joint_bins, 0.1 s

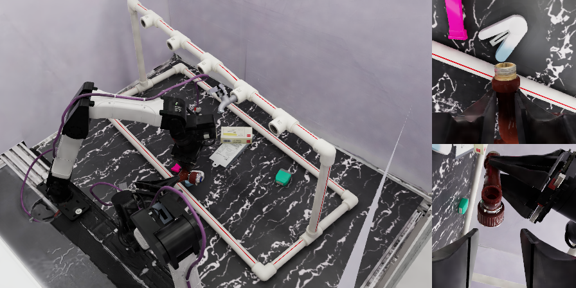R joints 82 98 31 47 60 -85, 214 -5 134, 93 33 -17, 8 26 96, 46. L joints -46 117 103 -69 -20 -61, 304 33 110, 33 13 -94, 30 -95 -3, 20. Camera -258 -605 1155, 49 45 -75, 67 -74 -1

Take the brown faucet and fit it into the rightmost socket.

128 129 129 126 129 128 126 128 127 127 129 128 128 0
